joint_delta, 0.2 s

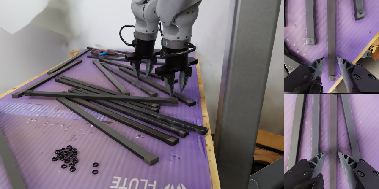R joints -71 -71 28 -47 114 -1 -47, 303 -203 18, 8 -16 -98, -76 -65 5, 34. L joints 69 -86 2 -51 -60 39 18, 166 -48 19, -2 -13 -99, -75 -66 11, 35. Camera 138 737 314, 16 -92 -36, -98 -18 0

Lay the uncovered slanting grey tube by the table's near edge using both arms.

R501500498504498504504491 L500496502508501497496489
